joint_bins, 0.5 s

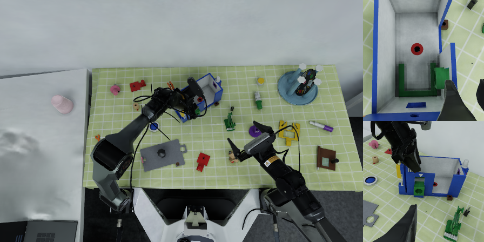R joints 28 35 -21 15 12 -21, 215 -173 236, 80 46 -40, 53 -84 8, 100. L joints -33 107 -85 -17 45 33, 366 -2 139, 23 -42 -88, -86 -52 2, 28. Camera -4 -1 999, 33 5 -94, 0 -100 -6

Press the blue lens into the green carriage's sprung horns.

128 128 128 128 128 128 255 126 138 118 132 126 121 69
